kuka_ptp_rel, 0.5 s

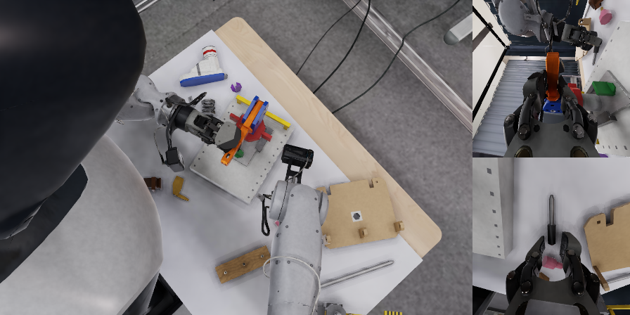R joints -61 -63 35 -78 -56 7 59, 368 -129 16, 19 14 -97, 59 -81 0, 30. L joints 72 -73 -48 -46 145 51 54, 332 36 143, 34 -93 9, 4 -9 -100, 19. Camera 142 -192 1115, 17 20 -96, 76 -65 0

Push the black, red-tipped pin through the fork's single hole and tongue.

R: PTP_REL {A1 0.01, A2 0.29, A3 0.01, A4 -0.66, A5 0.08, A6 0.03, A7 0.35}
R: GRIP(0.0)
L: GRIP(12.3)
